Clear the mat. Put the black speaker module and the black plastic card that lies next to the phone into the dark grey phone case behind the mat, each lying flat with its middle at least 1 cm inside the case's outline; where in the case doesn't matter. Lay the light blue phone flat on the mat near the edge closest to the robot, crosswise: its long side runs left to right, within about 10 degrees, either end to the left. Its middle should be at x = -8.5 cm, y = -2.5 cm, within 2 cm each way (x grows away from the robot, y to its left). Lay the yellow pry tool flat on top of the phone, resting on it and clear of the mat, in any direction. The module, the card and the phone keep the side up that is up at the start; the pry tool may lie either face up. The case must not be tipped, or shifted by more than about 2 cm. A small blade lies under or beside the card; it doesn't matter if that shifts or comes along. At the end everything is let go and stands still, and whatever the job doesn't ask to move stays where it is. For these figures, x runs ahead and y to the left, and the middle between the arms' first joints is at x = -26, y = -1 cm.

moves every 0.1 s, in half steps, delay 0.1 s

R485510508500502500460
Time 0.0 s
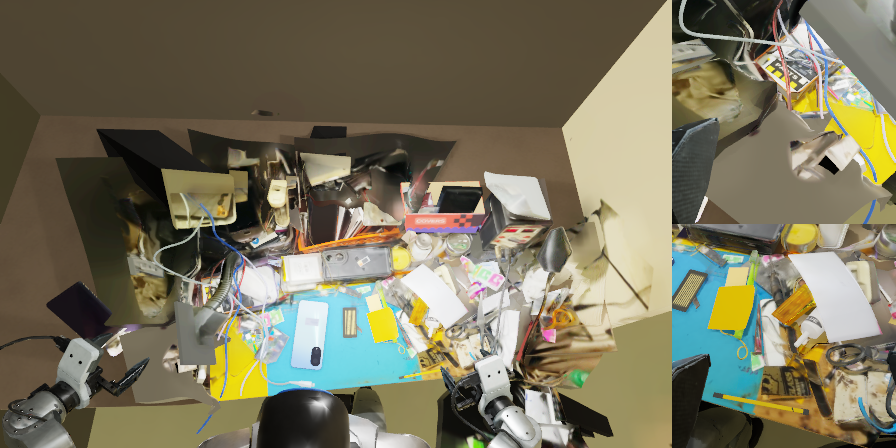C566 R565720275471561574593502536082e563712208 L409702277543560567586496449082e416690211

R469522516498504500460
R442538524494506499473
R427548528492506499492
R413558532488508500500
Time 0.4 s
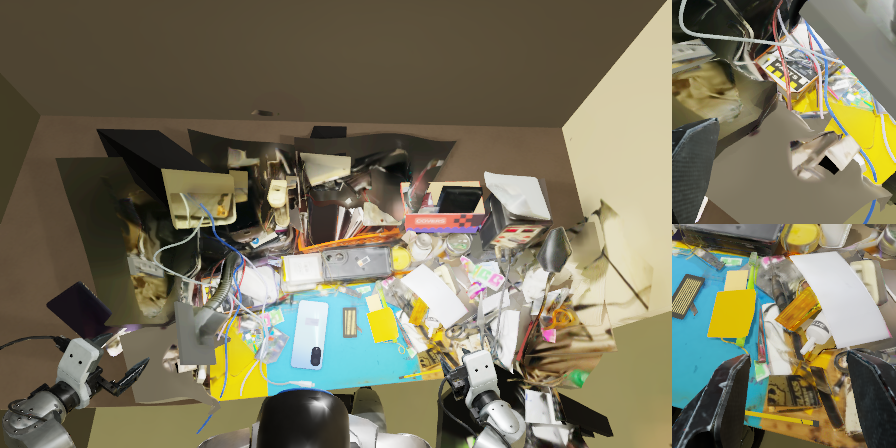C566 R560724279475561575595501531043e562715211 L409702277543560567586496449082e416690211

R405564531486510502500
R390566533485506504500e497532560
R391566531485508504500
R393570527483510504500
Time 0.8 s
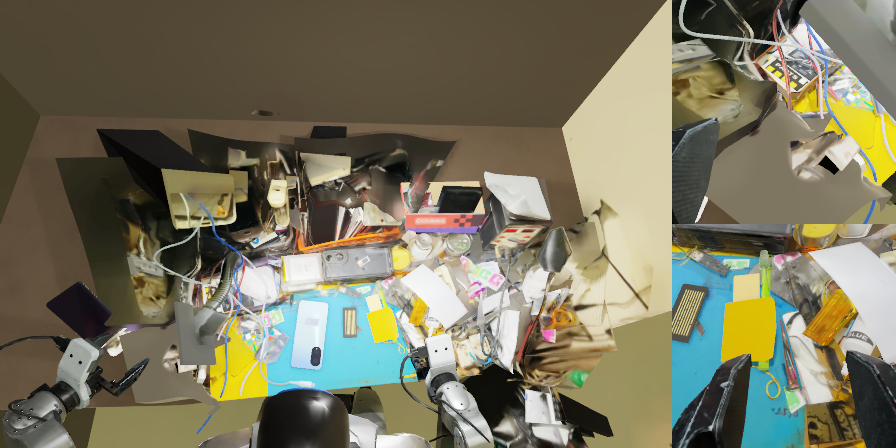C566 R544735288483565574598502521043e561721220 L409702277543560567586496449082e416690211

R397570526481512503500
R397568528484510502500e463536561
R399566530484510502500e451534558
R411560530488510498500
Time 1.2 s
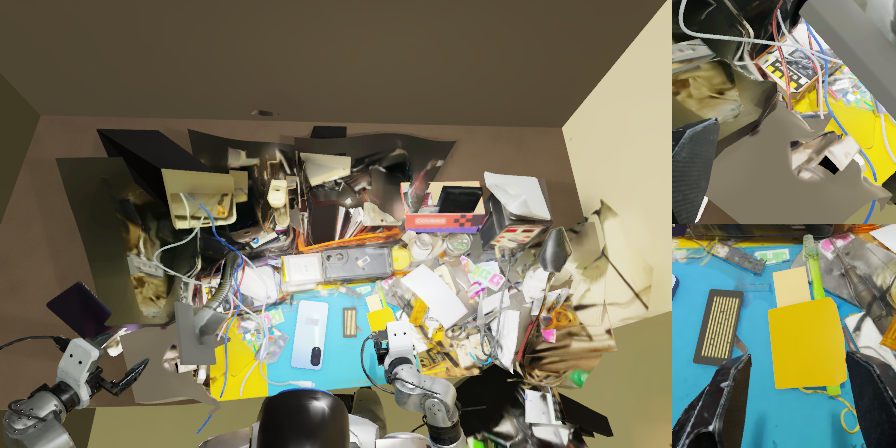C566 R530745293487571569599505513043e555728230 L409702277543560567586496449082e416690211

R415554528490510501500
R432544525494506497500
R440538524496504497500
R453528520
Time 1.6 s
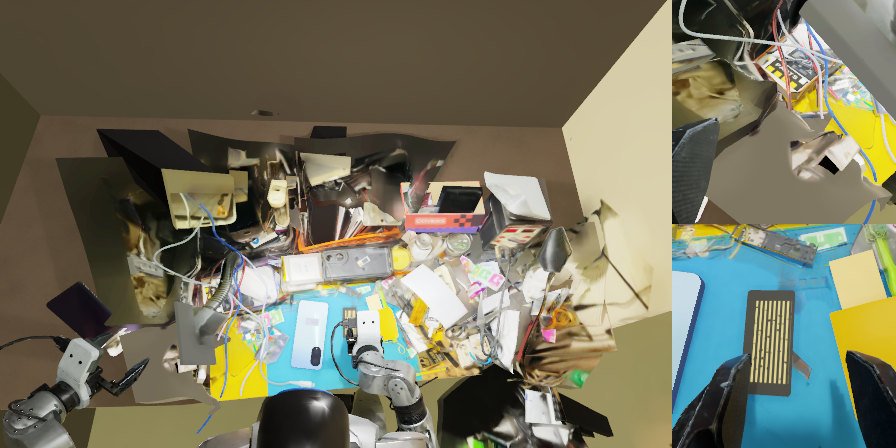C566 R516756298493576565600505505043e544733237 L409702277543560567586496449082e416690211

R455518518500500498500
R468506512
R477498507
R487492504
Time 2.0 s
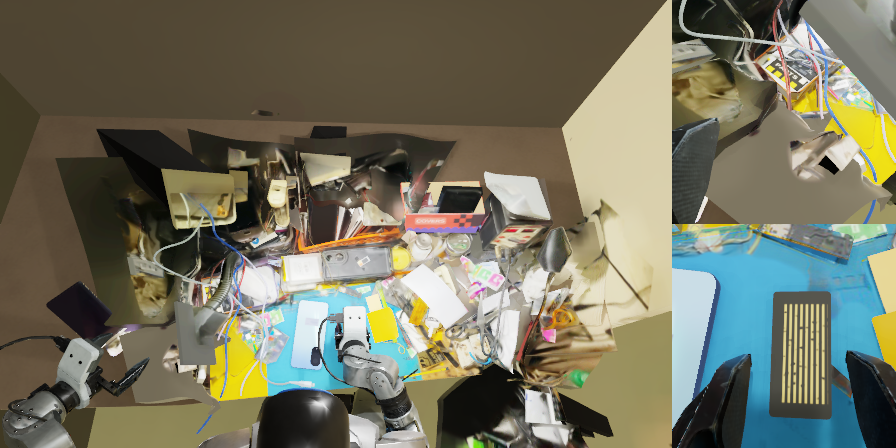C566 R512759300495577563600504504043e540734239 L409702277543560567586496449082e416690211

R489490505504496503500
R488490502504496503500
R488488502504496503500
R490490503
R492492503
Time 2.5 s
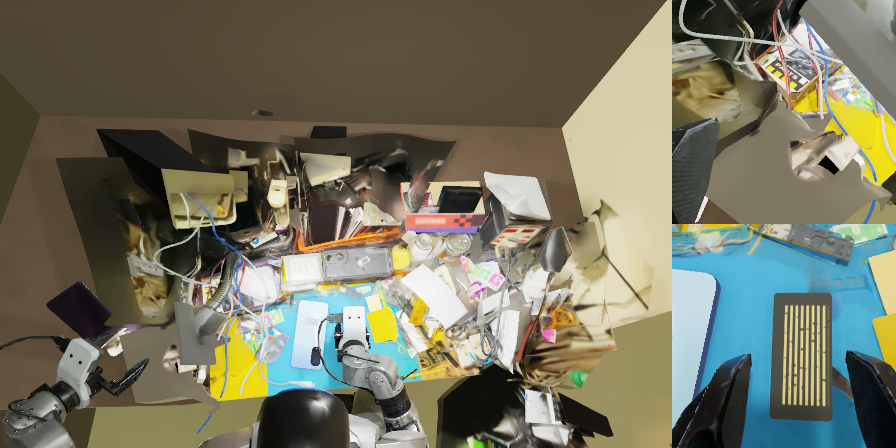C566 R512759300495577564600503504043e540734239 L409702277543560567586496449082e416690211

R494496499
R496498499
hold
hold
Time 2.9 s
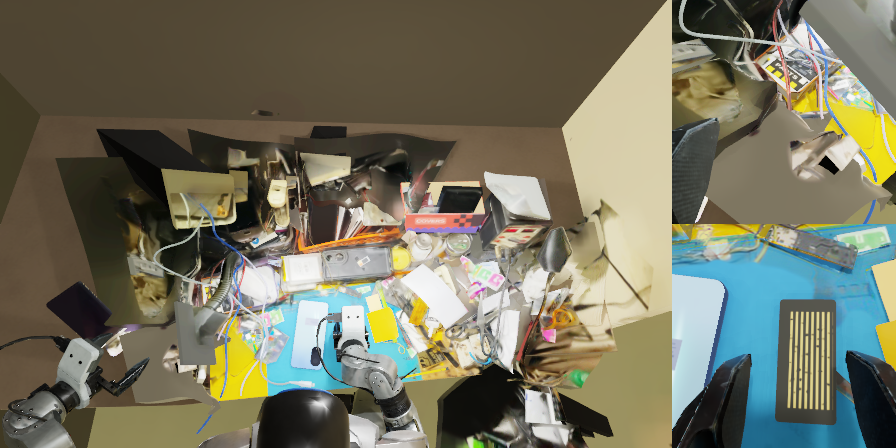C566 R511758301494576565600504505043e540734240 L409702277543560567586496449082e416690211

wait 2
R508510503500504500500
R515518508500506498500
R515530508501508496500
R515536508501508494500
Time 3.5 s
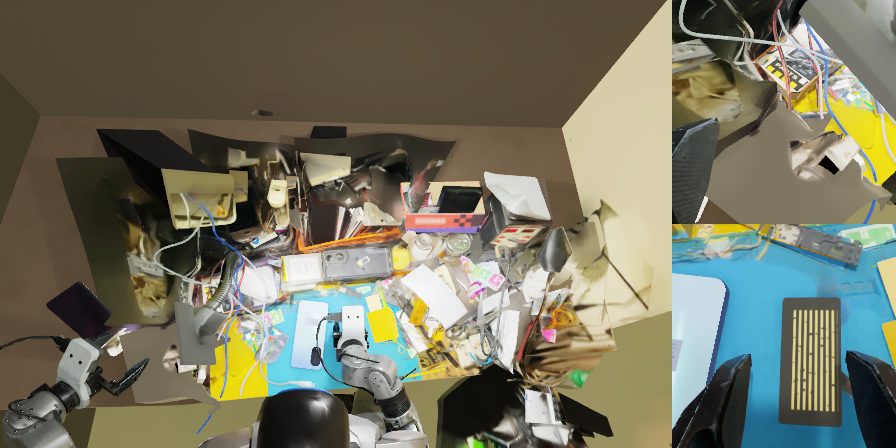C566 R511760301494576565600505504043e540734239 L409702277543560567586496449082e416690211

R510534503501504496500
R510528503
R510516503
R508512501
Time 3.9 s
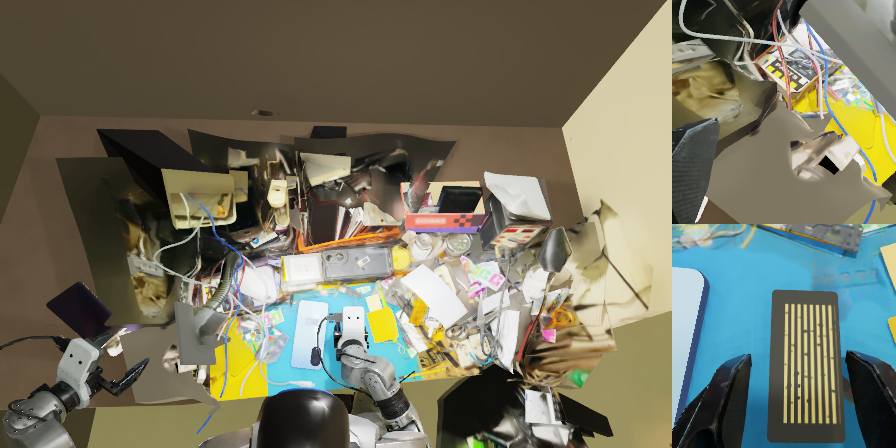C566 R512765302495576565600504502043e541734238 L409702277543560567586496449082e416690211

R508506501
R508504501
R508504499
R508506499
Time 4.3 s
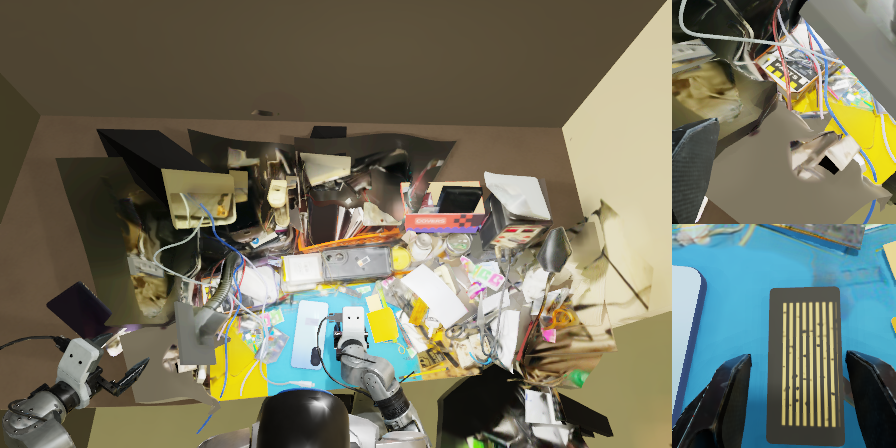C566 R512765302495576565600504502043e541734238 L409702277543560567586496449082e416690211

R508504499
R506504499
R505504497
R504504499
R502504498
R502504498
R502504498
R502504498
R502504498
R503504496
R503504496
R502504498
R503504496
R503504496498500498486
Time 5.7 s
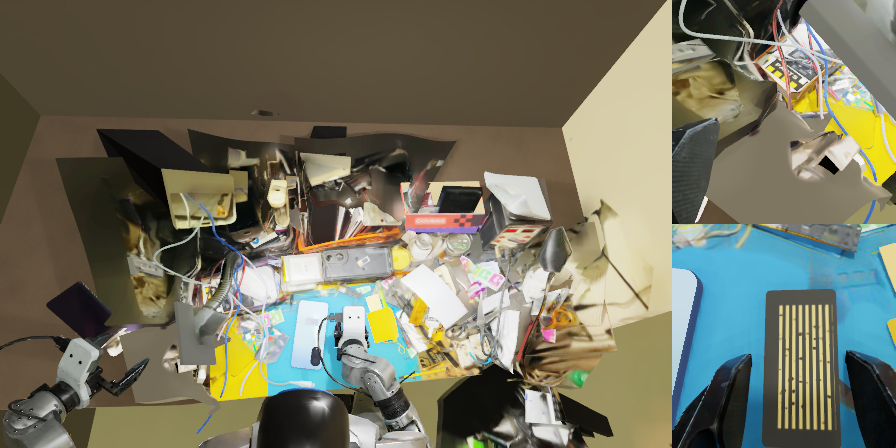C566 R512765302496575566600504502042e542734238 L409702277543560567586496449082e416690211

R503504496498500498486
R498502498498500500492
R496502497498500502495
R496502497498500502495
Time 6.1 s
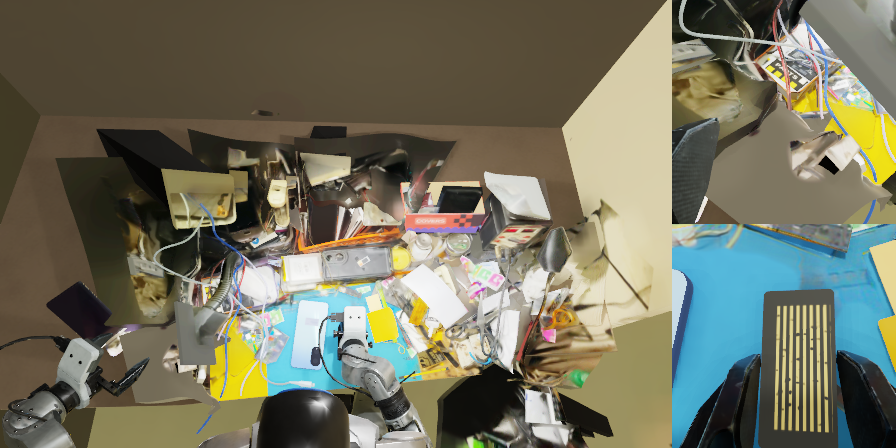C566 R513765302498575566600502501034e541734238 L409702277543560567586496449082e416690211

R498502498500500502495
R498484498500500500505
R498468498
R503442510
R506416529505498505500
R522424560505496507500
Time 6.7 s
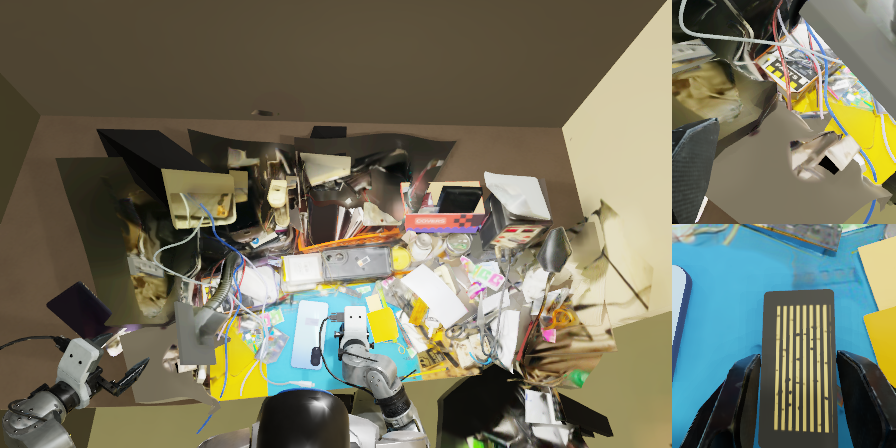C566 R514759303499577564600500502034e542733242 L409702277543560567586496449082e416690211

R538448576503494507500
R550470590501494504500
R550480592501494506500
R548480592503494507500
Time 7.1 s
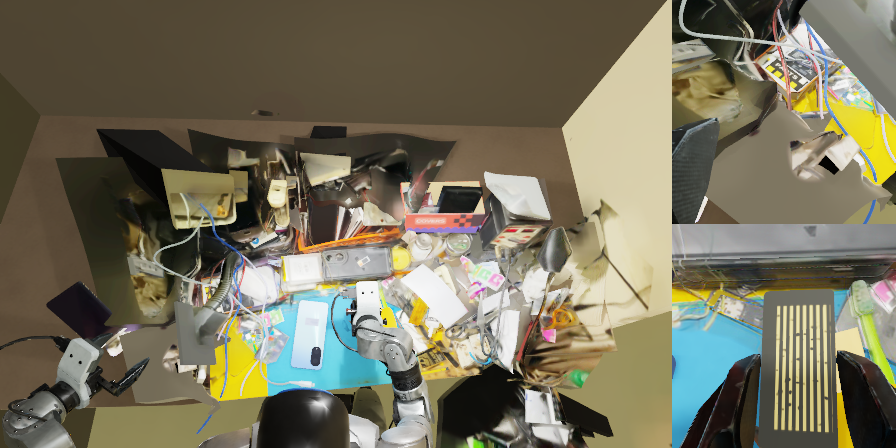C566 R521753316494577563600501508034e545728253 L409702277543560567586496449082e416690211

R550480590503496505500
R543478583506498503500
R536480574506498503500
R527480562508500503500
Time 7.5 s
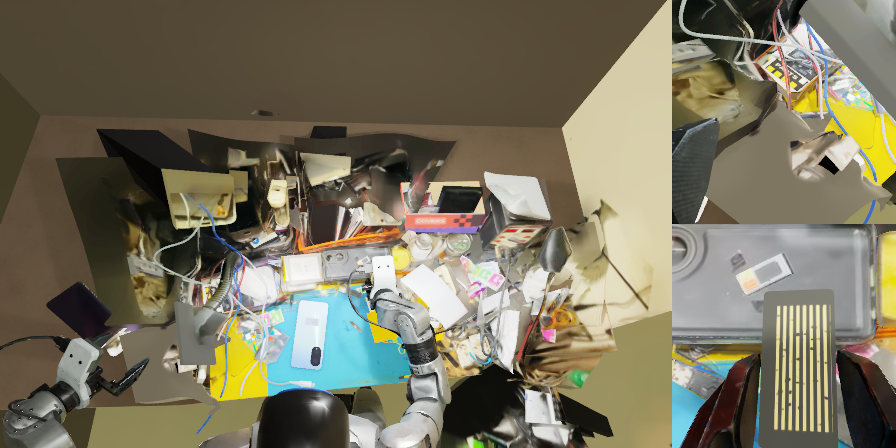C566 R529753328491578562599503511034e551720262 L409702277543560567586496449082e416690211

R524478556508500501500
R512476540508500501500
R508476527510502501500
R501474520510502501500
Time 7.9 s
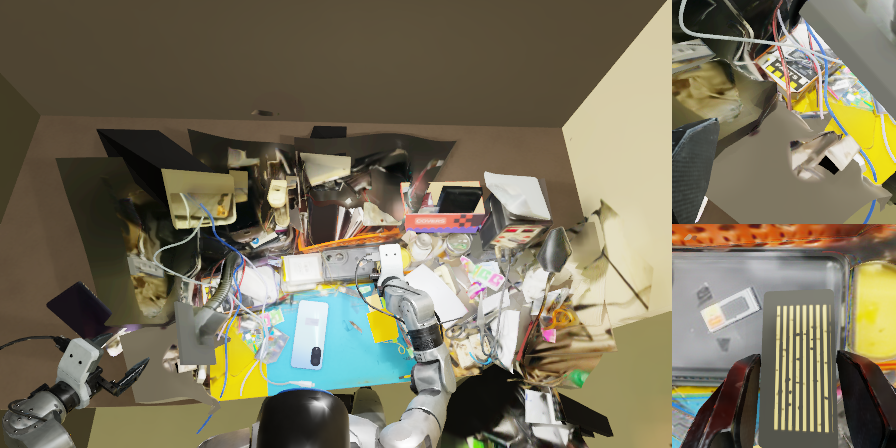C566 R532754332491579561599503512034e552716265 L409702277543560567586496449082e416690211

R499472522512502502500
R499470520510502501500
R499470520510502501500
R500476516508500503500
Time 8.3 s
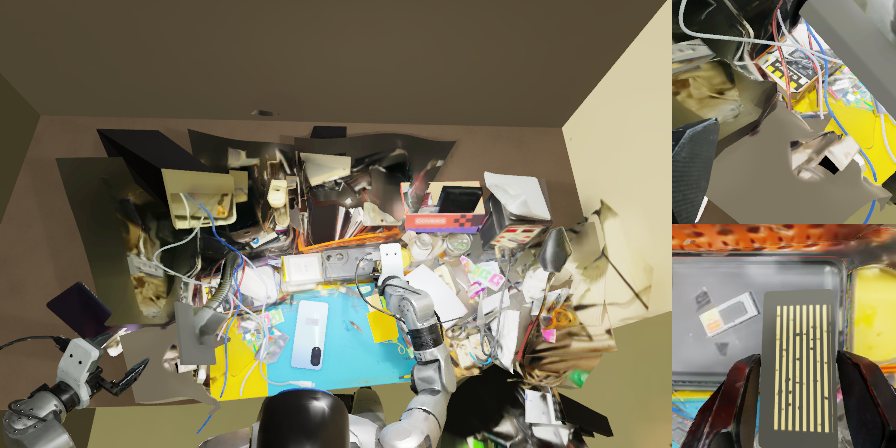C566 R532752334491578562599503511034e552716265 L409702277543560567586496449082e416690211

R499484510506500503500
R499490508
R497494504
R498496502
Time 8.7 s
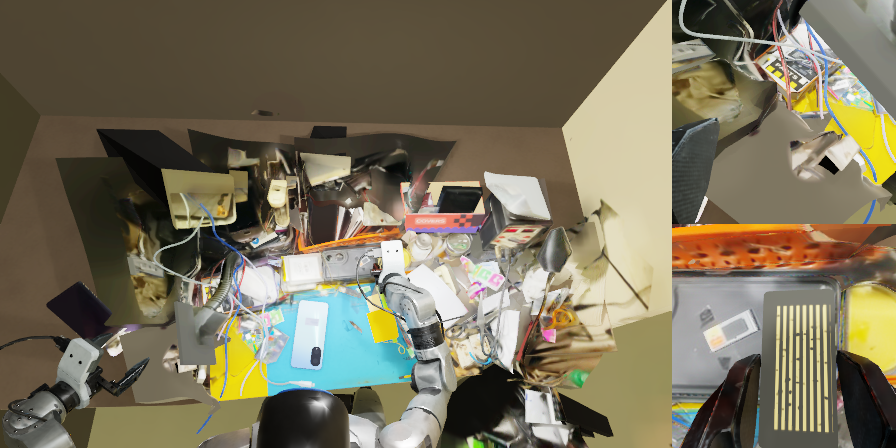C566 R532751335490576564599503511034e552715266 L409702277543560567586496449082e416690211

hold
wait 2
R500508512
R501516524
R504528527
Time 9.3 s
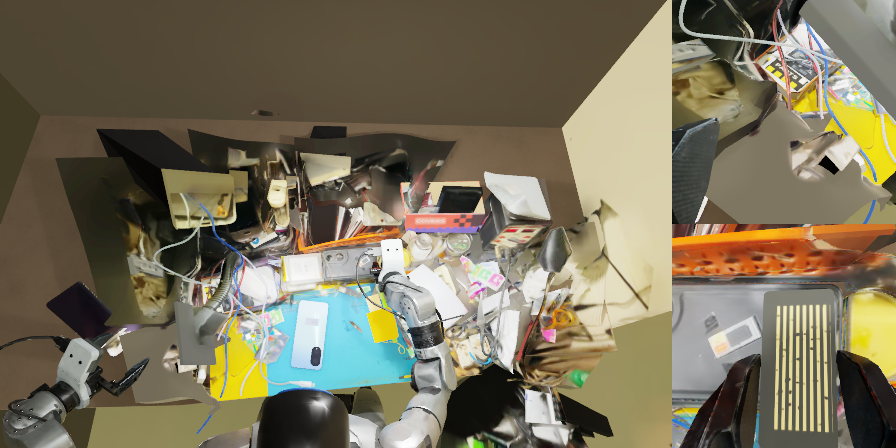C566 R532750337489576565599504512034e551715266 L409702277543560567586496449082e416690211

R505538521
R507536511
R503532505
R502520500
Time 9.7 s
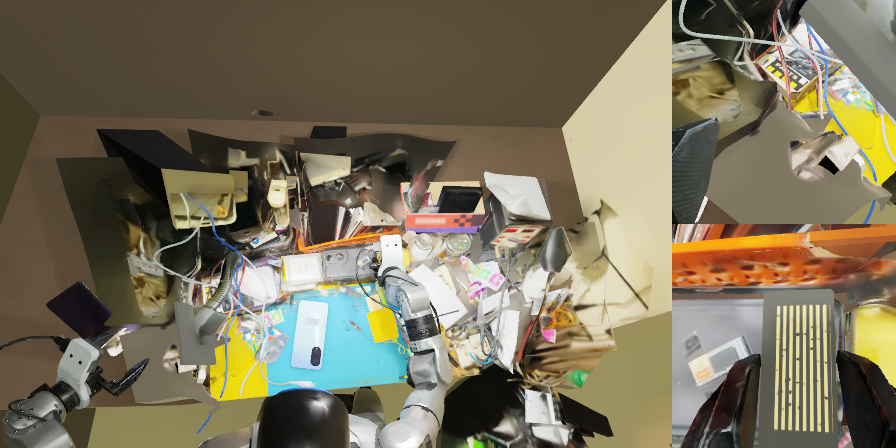C566 R532755340490576564599504511034e549714269 L409702277543560567586496449082e416690211

R502514498
R503510496
R503508496
R503508494
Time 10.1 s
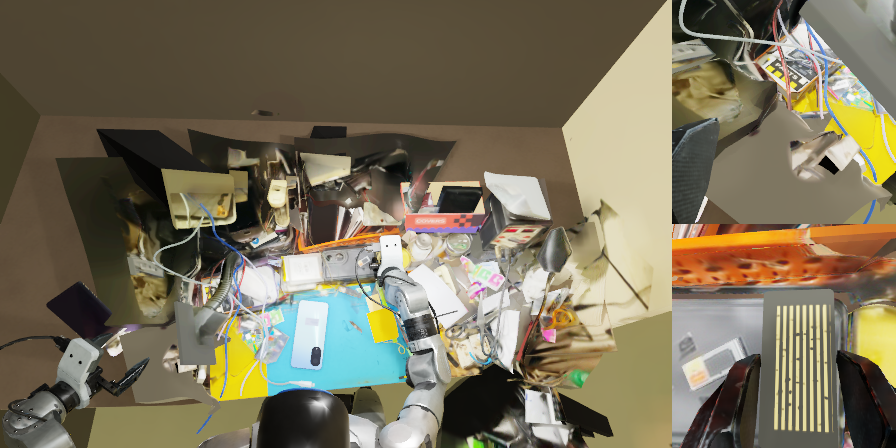C566 R532756340490576565599504511034e549714269 L409702277543560567586496449082e416690211

R503508496
R503506496
hold
hold
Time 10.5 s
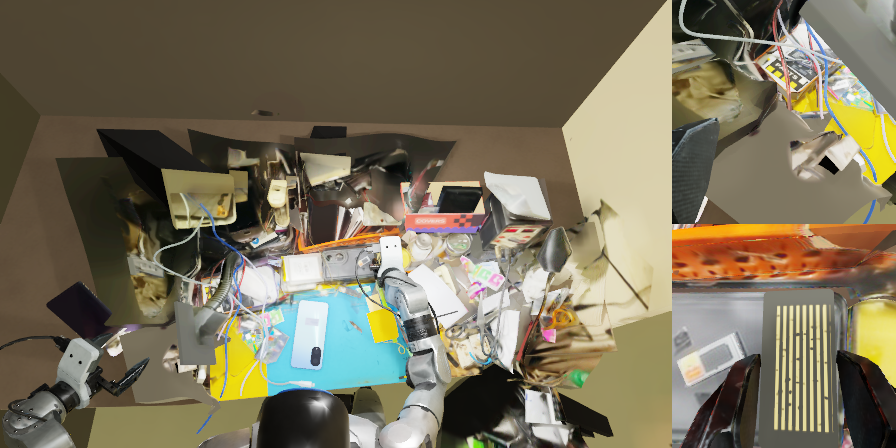C566 R533757340490576564599503511034e549714269 L409702277543560567586496449082e416690211

hold
hold
R500498500500500500514
R500498500500500500507
R496480497500496500500
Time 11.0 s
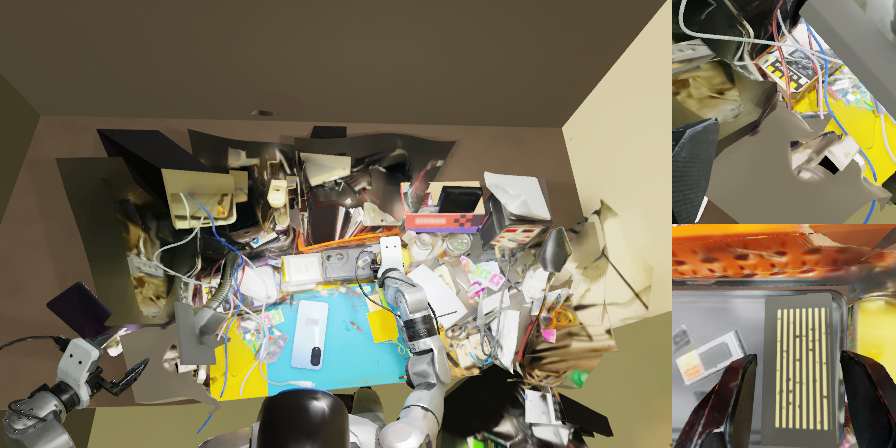C566 R533757340490576564599503511040e549714269 L409702277543560567586496449082e416690211

R491462493500494500500
R475464476498472500500
R458470466496450501500
R449488458494436499500
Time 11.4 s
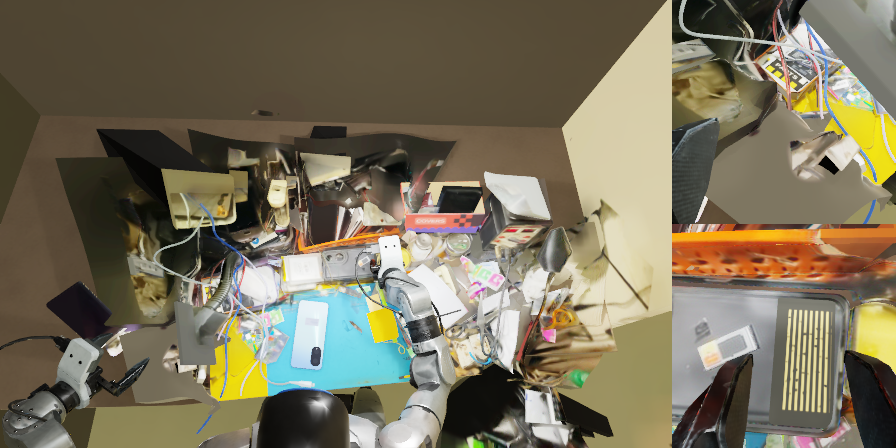C566 R531752338485576563598502520041e551713268 L409702277543560567586496449082e416690211

R450502454490432497500
R457502462492432497500
R463502464494432497500
R465506463494434497500
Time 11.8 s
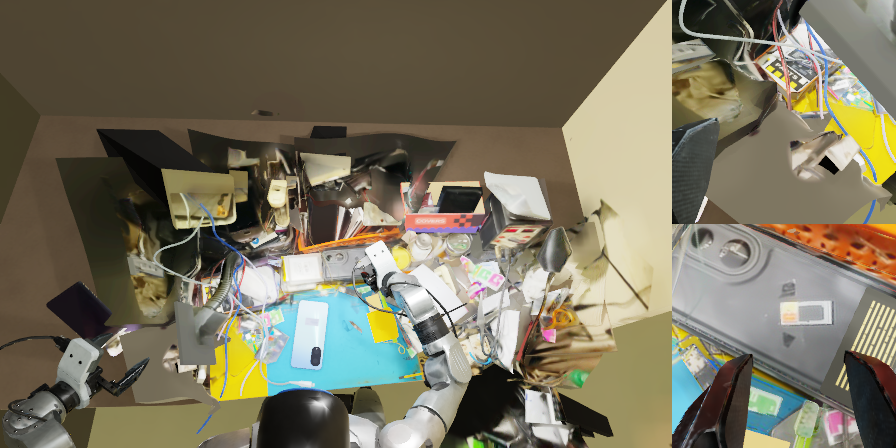C566 R523751330463579549582503557041e556708268 L409702277543560567586496449082e416690211

R469508463494434497500
R469506463494436497500
R469506463494438497500
R473506466496450497500
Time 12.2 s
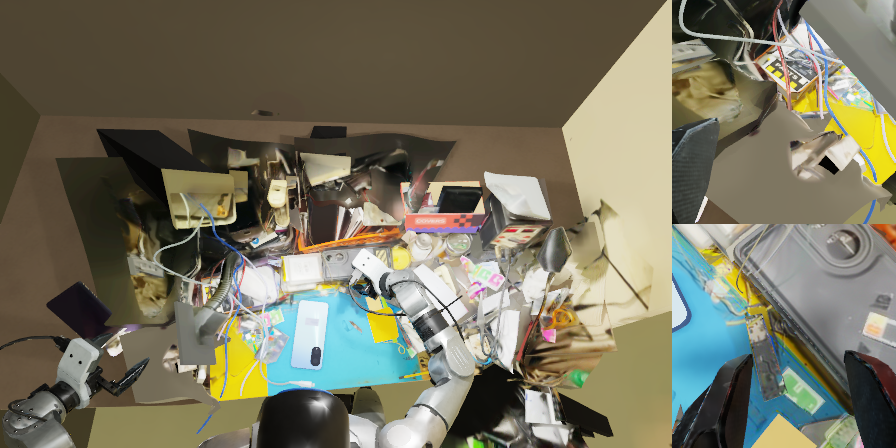C566 R515752322446581524548506587041e556704270 L409702277543560567586496449082e416690211

R476504472496462497500
R484500484498480500500
R492498497500492500500
R499496504
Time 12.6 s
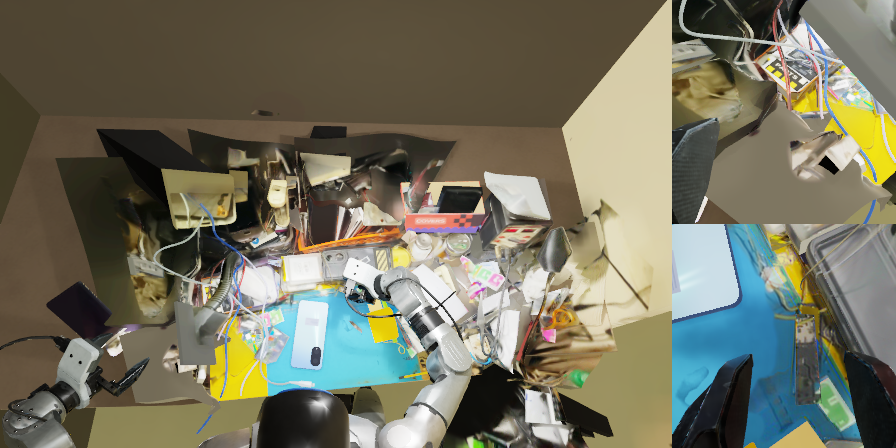C566 R512753318444582513533507594041e555703271 L409702277543560567586496449082e416690211

R501496506
R501496506
R501496506
R501496506
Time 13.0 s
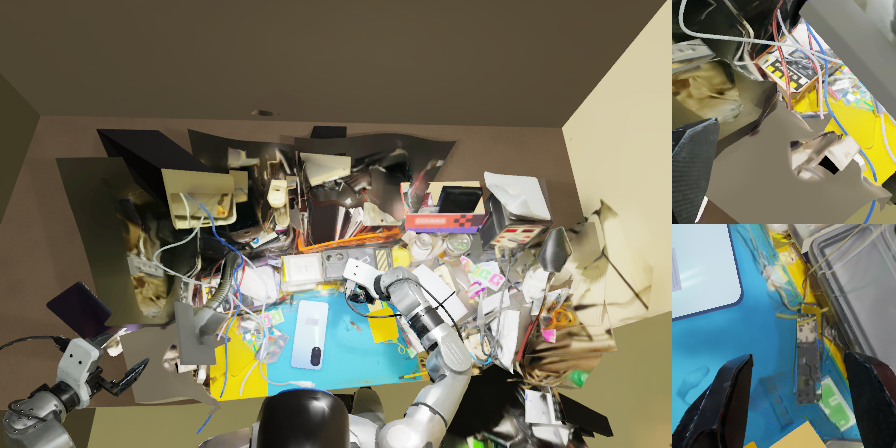C566 R512753318444582513532507594041e555703271 L409702277543560567586496449082e416690211

R499496504
R499496504
R498496502
hold
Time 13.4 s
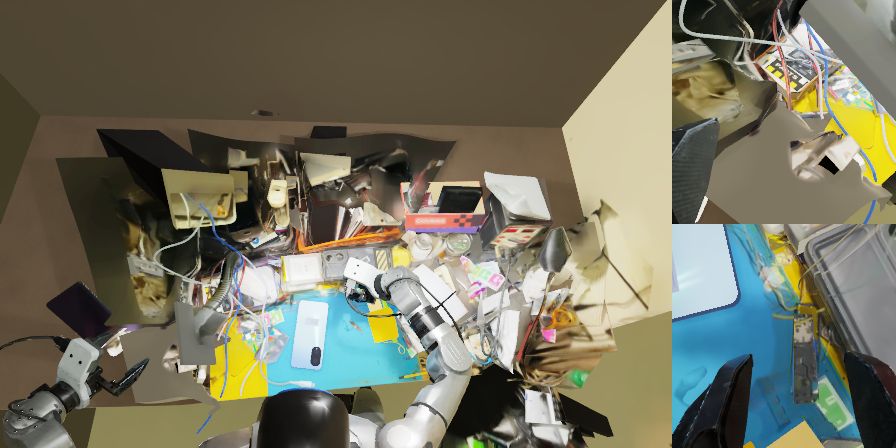C566 R512753318444582514533507594041e555703271 L409702277543560567586496449082e416690211

hold
hold
R504512501499500496479
R508526501499500494479
R512544500497500490488
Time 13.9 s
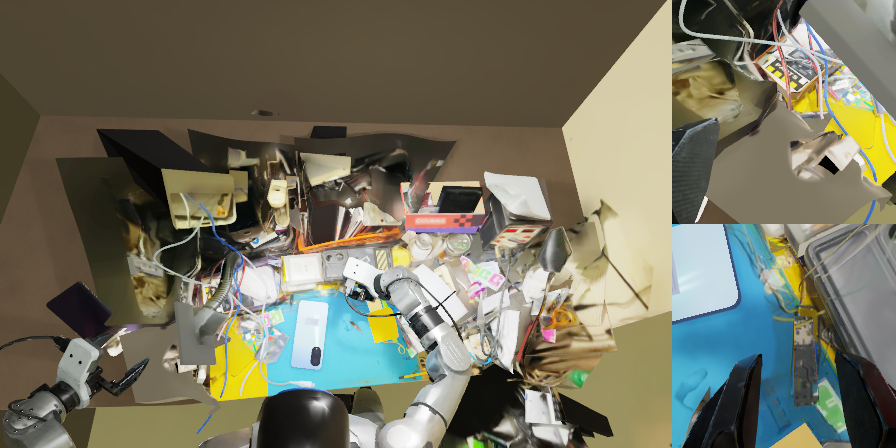C566 R512754319444582514533507594022e554704272 L409702277543560567586496449082e416690211

R516554498496500487500
R512556498495500489500
R510552499497502493500
R506542499
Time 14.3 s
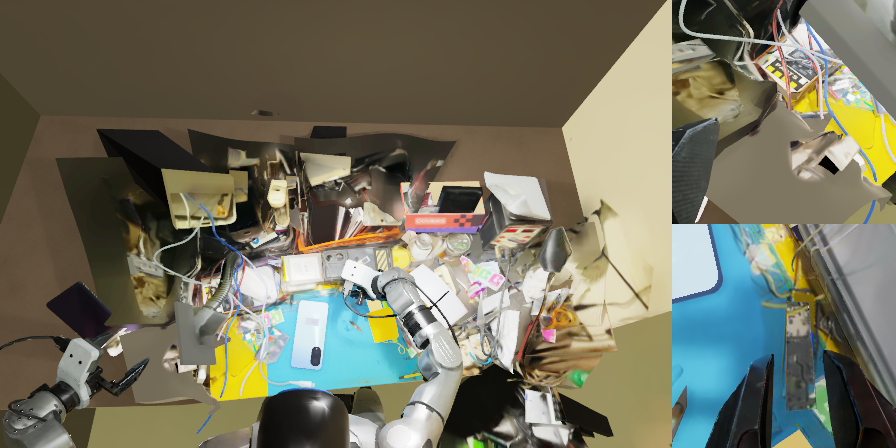C566 R513760319448584513533506594021e552706273 L409702277543560567586496449082e416690211

R504534499
R504522499
R507516497
R507510495
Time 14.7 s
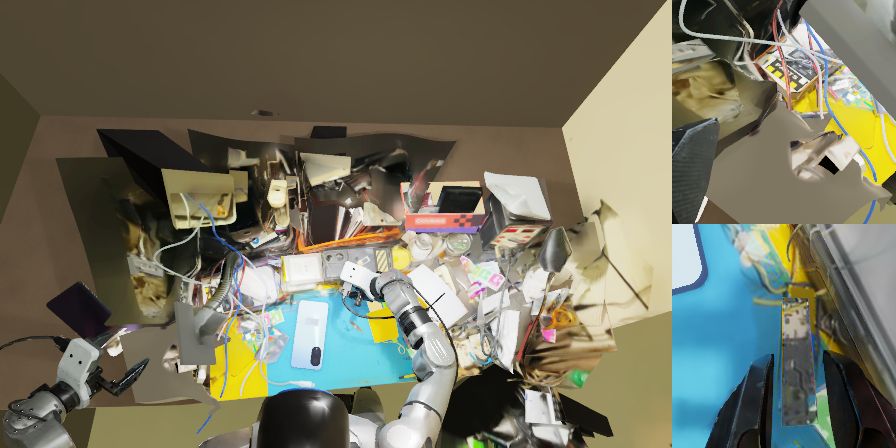C566 R512764320448584513534506594021e549707273 L409702277543560567586496449082e416690211

R505508495
R505508495
R505508493
R505508495
R503506496
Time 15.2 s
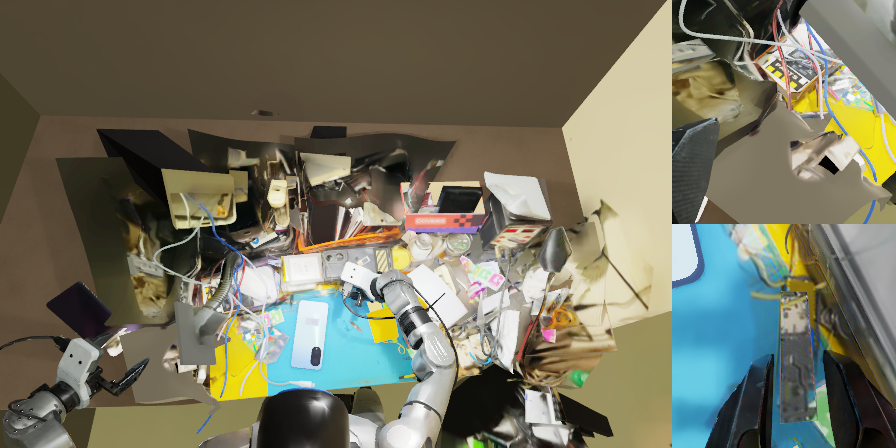C566 R513765319449585512534507594021e549708273 L409702277543560567586496449082e416690211

hold
hold
hold
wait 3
R502502498498500498487
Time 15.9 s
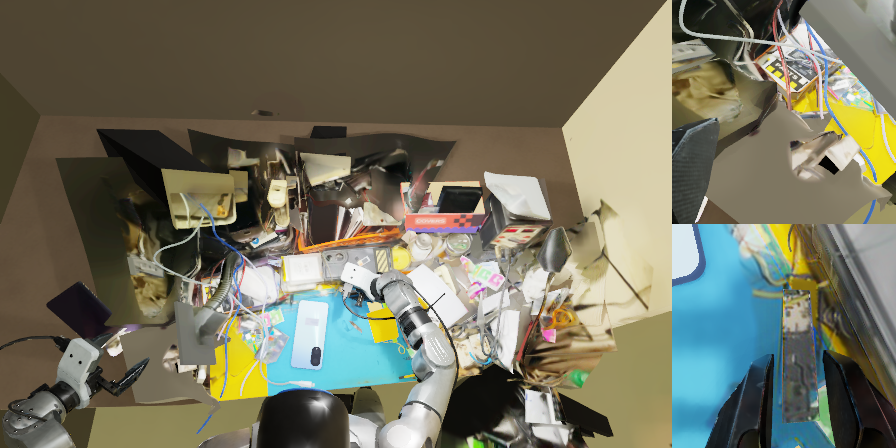C566 R513765319449585512533506594021e549708273 L409702277543560567586496449082e416690211

R502502498498500498487
R500502498498500500493
R500502498498500500493
R500500498498500500493
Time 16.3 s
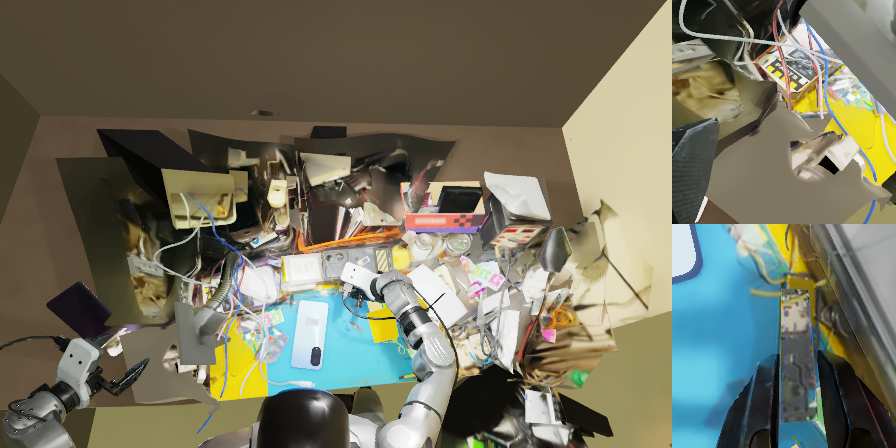C566 R513765319449585513534506594016e550707273 L409702277543560567586496449082e416690211

R501488492
R502474486
R498450486502504502490
R491428493503508505490
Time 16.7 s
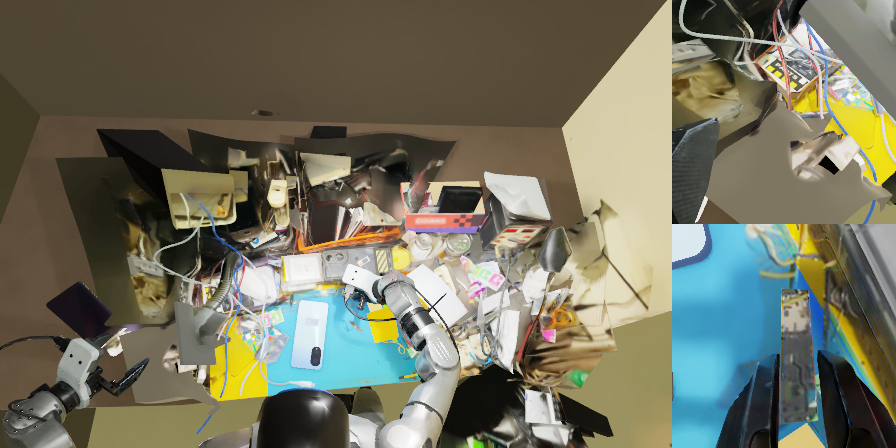C566 R515764317452587511534507594015e551707272 L409702277543560567586496449082e416690211

R482424516505524507490
R477428535505536507490
R471448559505538507490
R469466572503534507490
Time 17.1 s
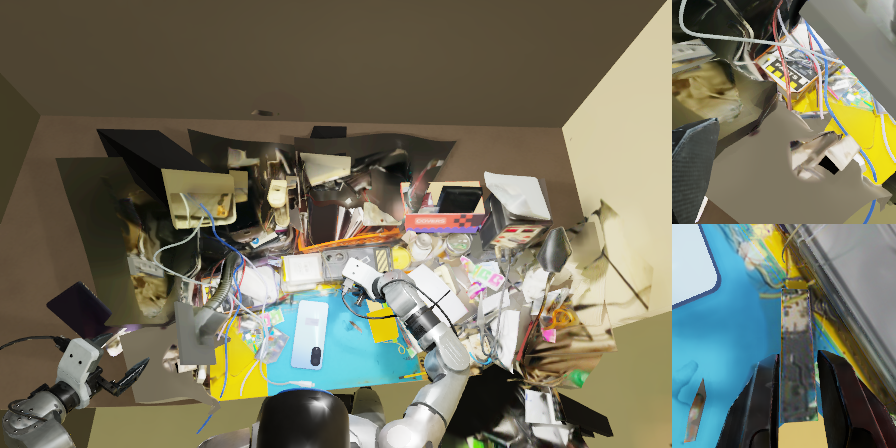C566 R513754320455587520550506586015e552703273 L409702277543560567586496449082e416690211

R475482577503522505490
R485488575504514503490
R494500560506504501490
R498514542
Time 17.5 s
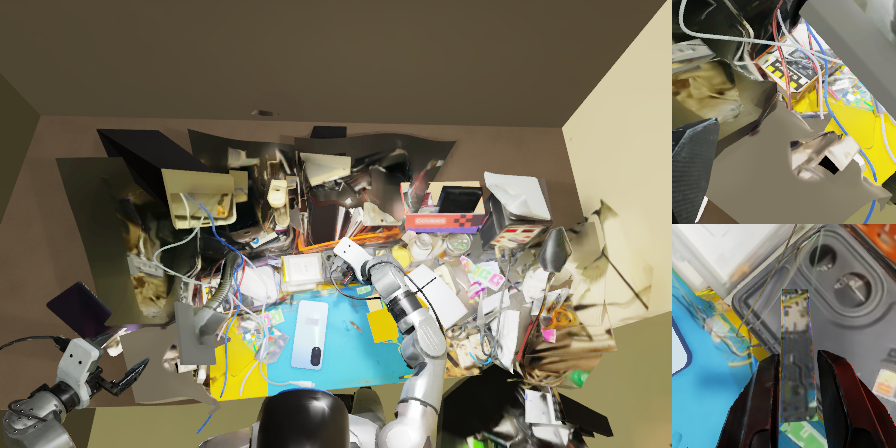C566 R508753330455586523558509581015e543701278 L409702277543560567586496449082e416690211

R502516527506500499490
R501512518506500501490
R500500514508500501490
R496492512506498501490
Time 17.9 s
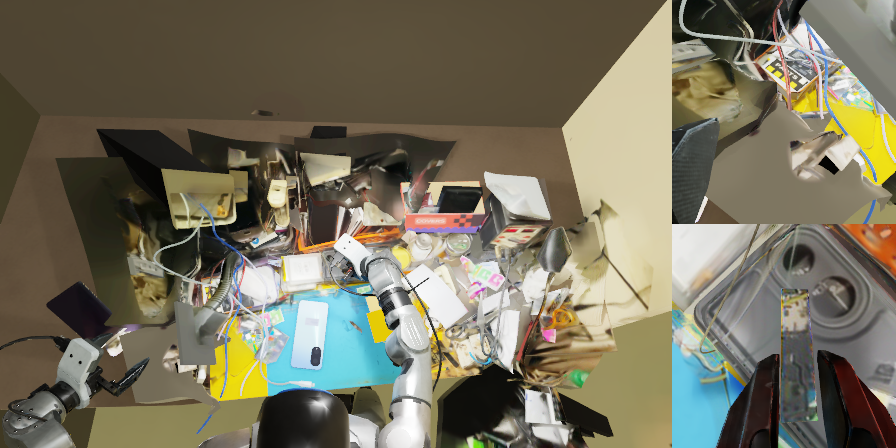C566 R509758333455586524559509580015e537702280 L409702277543560567586496449082e416690211

R497488510506498501490
R497488510506498501490
R497488510506498501490
R497488510506498501490
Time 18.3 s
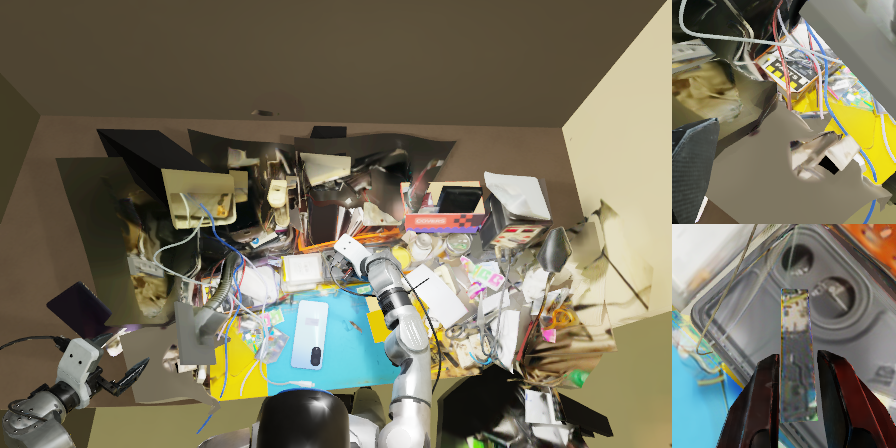C566 R509758333455586524559508580015e536702280 L409702277543560567586496449082e416690211

R497490510
R497492508
R497494506
hold
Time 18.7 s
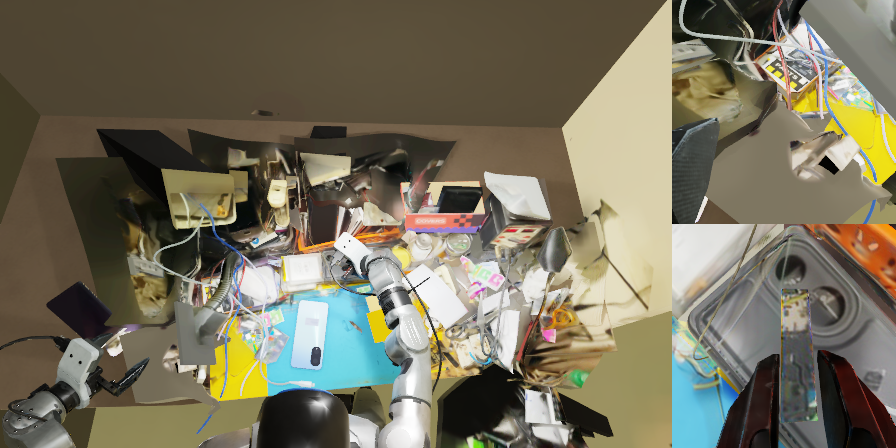C566 R509757334455586526559507581015e536702280 L409702277543560567586496449082e416690211

hold
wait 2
R500500500500500500540
R500498500500500500540
R497480490500500500540
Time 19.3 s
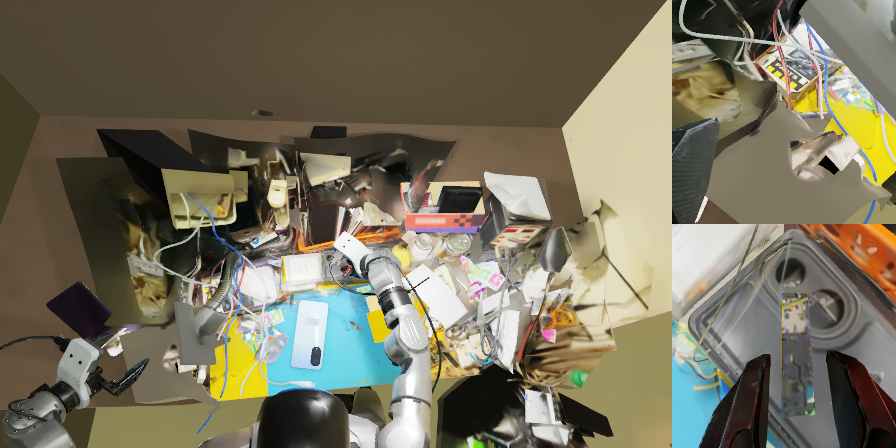C566 R509757334455585526559506581044e538701280 L409702277543560567586496449082e416690211

R497464481500500500537
R490466446498520502524
R478480416493538505511
R474484401491554509500
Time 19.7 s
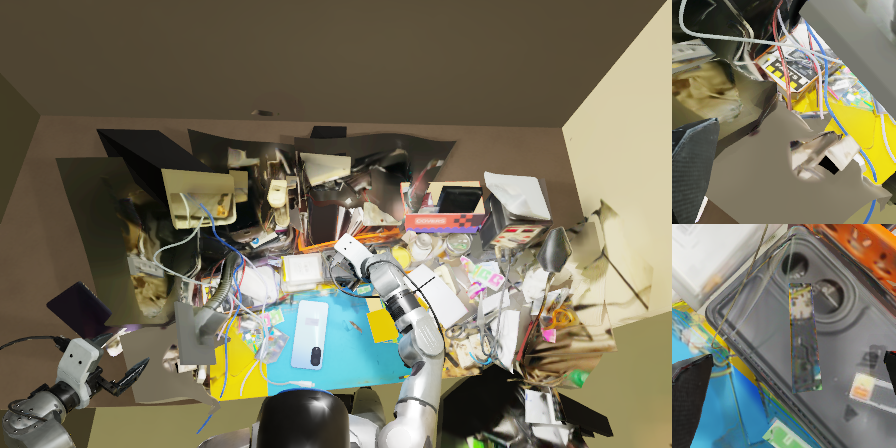C566 R509754327460587530568506573080e543706276 L409702277543560567586496449082e416690211

R472476411495562509500
R478474424497570508500
R487474434497572508500
R491480436497574506500
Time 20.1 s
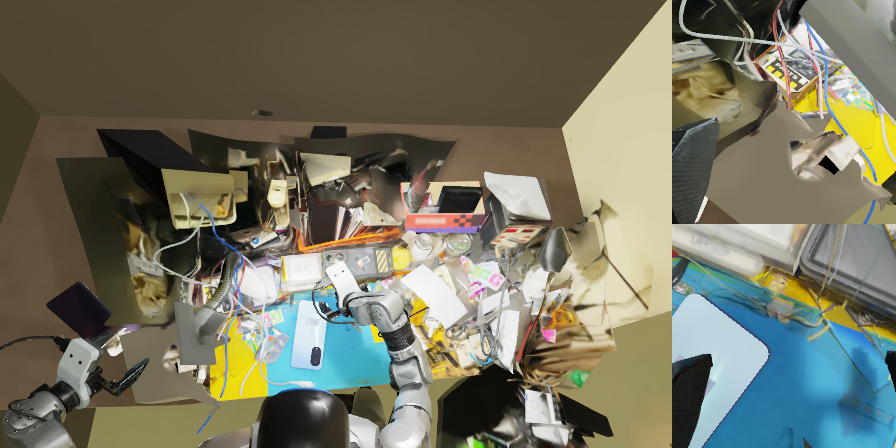C566 R504753314470587538588510547081e541720267 L409702277543560567586496449082e416690211

R470488425495576509500e491550438
R462492430495574507500e544506476
R445504430493564505500
R426526425490538511500
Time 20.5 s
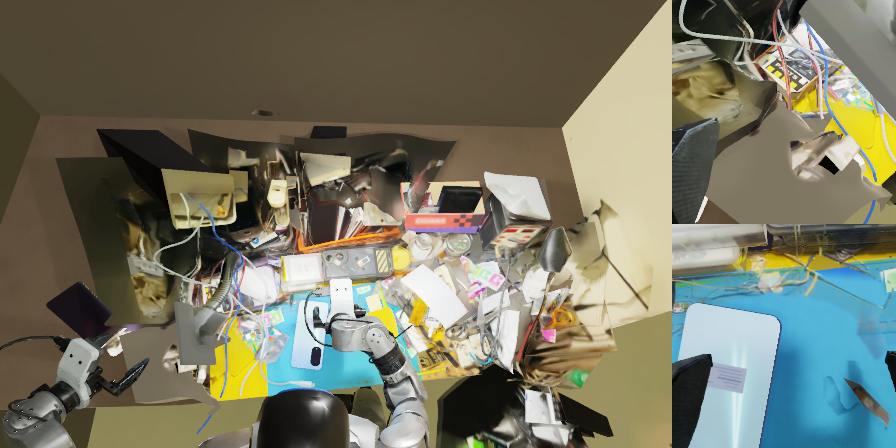C566 R501750306489586549599510505081e539726260 L409702277543560567586496449082e416690211

R441548429489524508500
R465554447491510505500
R481542475
R495528489
